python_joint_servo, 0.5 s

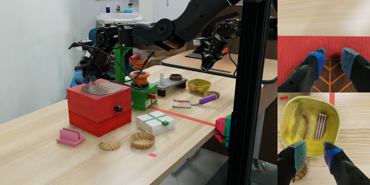R joints -3 37 -1 84 37 2 -57, 282 -299 96, 41 -1 -91, -3 -100 -1, 18. L joints -46 -16 20 41 -25 -5 49, 475 196 142, 56 -6 -83, -10 -100 0, 19. Camera -266 912 470, 56 -75 -34, -80 -60 -1
right.servo_j([-0.046, 0.644, -0.017, 1.475, 0.649, 0.041, -0.997])
right.gripper.move(0.018)
left.servo_j([-0.800, -0.275, 0.347, 0.713, -0.434, -0.083, 0.855])
left.gripper.move(0.019)

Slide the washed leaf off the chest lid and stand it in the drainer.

left.servo_j([-0.659, -0.330, 0.323, 0.917, -0.455, -0.042, 0.936])
left.gripper.move(0.020)
